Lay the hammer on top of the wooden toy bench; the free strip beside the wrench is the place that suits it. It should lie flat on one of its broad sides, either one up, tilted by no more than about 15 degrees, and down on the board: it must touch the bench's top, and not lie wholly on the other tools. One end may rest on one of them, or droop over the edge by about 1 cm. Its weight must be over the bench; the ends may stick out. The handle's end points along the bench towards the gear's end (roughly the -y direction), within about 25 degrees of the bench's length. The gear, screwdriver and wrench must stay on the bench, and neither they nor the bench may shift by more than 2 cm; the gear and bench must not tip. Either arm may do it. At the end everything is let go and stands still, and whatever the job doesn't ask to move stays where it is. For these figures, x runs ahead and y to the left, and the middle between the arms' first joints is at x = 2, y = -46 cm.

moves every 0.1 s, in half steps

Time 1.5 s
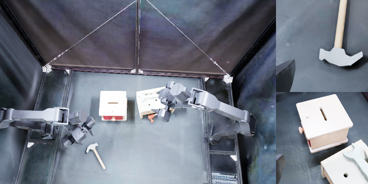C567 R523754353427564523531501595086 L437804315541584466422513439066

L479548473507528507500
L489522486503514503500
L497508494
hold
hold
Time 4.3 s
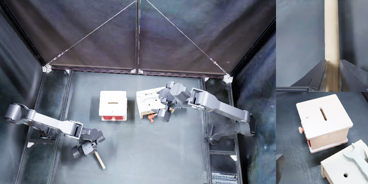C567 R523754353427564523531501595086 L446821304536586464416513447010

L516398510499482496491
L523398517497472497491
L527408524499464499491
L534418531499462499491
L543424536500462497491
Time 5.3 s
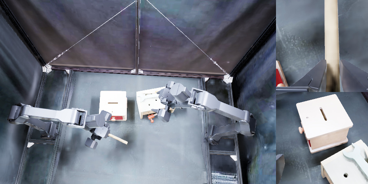C567 R523754353427564523531501595086 L469786321553584492461515409010

L568474559500462497491
L571480559500462497491
L571484559499460496491
L573490560497460497491
L571496562499462499491
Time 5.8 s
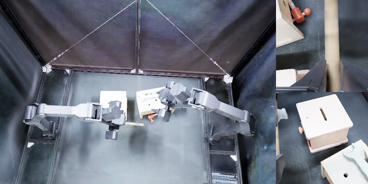C567 R523754353427564523531501595086 L487783336554583510494516401010

L571500562499462499491
L570502560499462496491
L570504560499462496491
L570508557499462499491
L577510562499468499491
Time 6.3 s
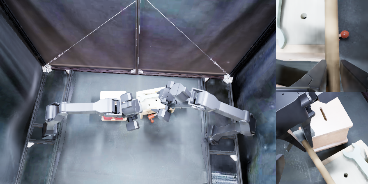C567 R523754353427564523531501595086 L505786351549583527526516405010

L580512567499472499491
L568514559500486497491
L555512546
L530506524
L510498507
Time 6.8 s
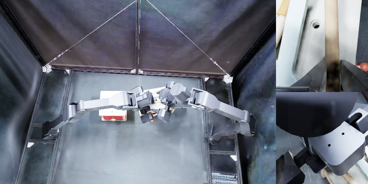C567 R523754353427564523531501595086 L518790362547582531534515407010

L501496499
hold
hold
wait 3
L504508501
L510518501
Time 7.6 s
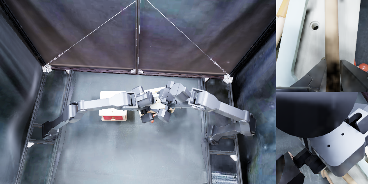C567 R523754353427564523531501595086 L519790362548582531534515407010

L513522501
L514524503499498501491
L509518503
L503512500
L501508499
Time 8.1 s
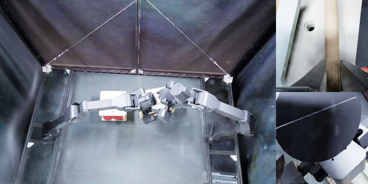C567 R523754353427564523531501595086 L521794362547582531535515408010

L500506500
L500508500
L500506500
L500506500
L500504500
L500506500
L500504500
L499504499
L500504497
hold
L500502500500500500521
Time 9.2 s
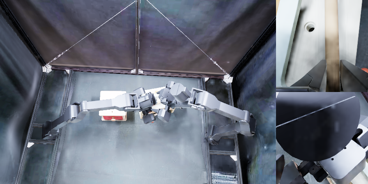C567 R523754353427564523531501595086 L521794362548582532535515408011

L500504500501500501521
L500504500501500501519
L500494500
L501492501
hold
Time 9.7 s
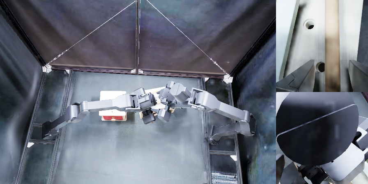C567 R523754353427564523531501595086 L521795362547582532535516408030

hold
hold
L492476500500500500506
L483456500500500500506
L467428499500500500515
L453414496501502496511
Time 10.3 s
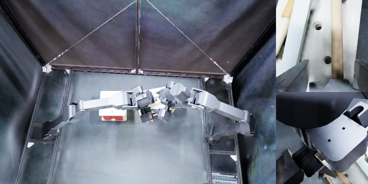C567 R523754353427564523531501595086 L517785362548582532535516408044

L467444499500500497506
L489482500
hold
hold
hold
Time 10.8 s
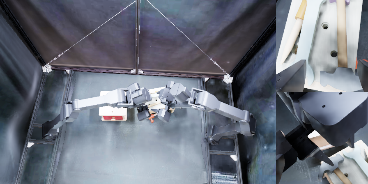C567 R523754353427564523531501595086 L514780362549581532535515408045

hold
hold
hold
hold
hold
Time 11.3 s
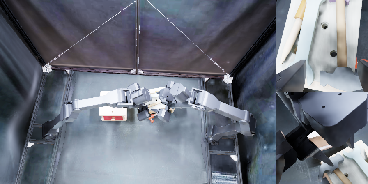C567 R523754353427564523531501595086 L514780362548581532535515408045

hold
hold
hold
hold
hold
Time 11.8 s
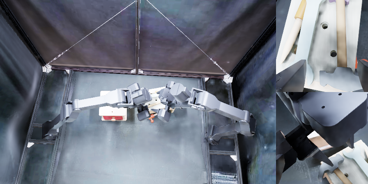C567 R523754353427564523531501595086 L514780362548581532535515408045

done
